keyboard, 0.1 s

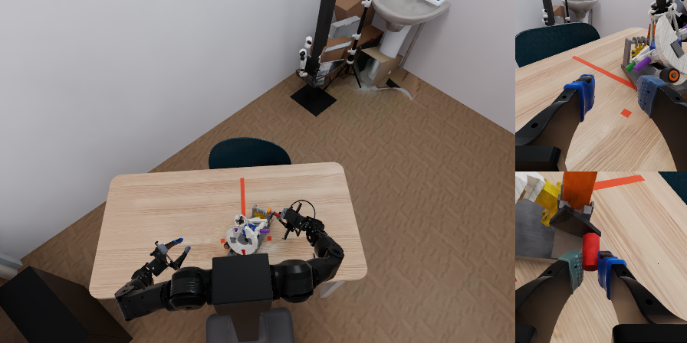R 84 1253 508, -69 51 51, 45 -25 86, 14. L -295 1159 355, 70 0 71, 71 -1 -70, 39. Camera 1334, -1 86 51, 100 1 0

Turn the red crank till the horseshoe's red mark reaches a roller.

R> r4 s1 x7
